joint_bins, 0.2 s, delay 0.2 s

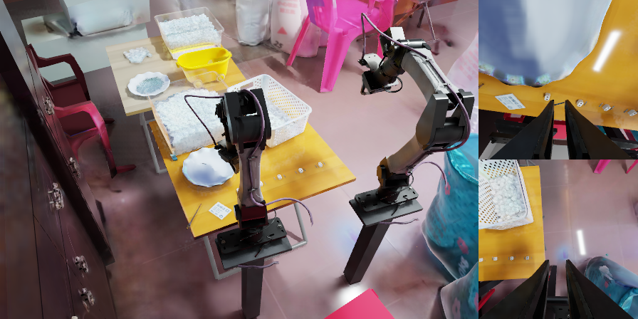R joints -12 68 72 -65 -7 -12, 274 -268 259, 48 2 -87, 3 -100 -1, 23. L joints -7 98 58 -58 3 -26, 248 192 61, -14 -4 -99, 34 -94 -1, 15. Camera -559 448 991, 66 -21 -72, -31 -95 -1

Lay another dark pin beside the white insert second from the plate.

128 128 128 128 128 128 66 124 122 120 133 133 95 38
